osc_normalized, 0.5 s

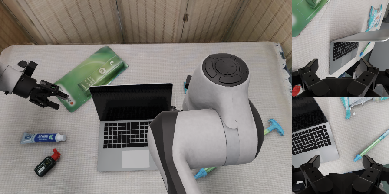R 327 -150 262, 1 -1 -100, -22 -98 0, 85. L 442 307 158, -19 -75 -63, 12 -65 75, 85. Camera 152 -39 863, 41 4 -91, 2 -100 -3

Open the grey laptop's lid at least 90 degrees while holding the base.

done
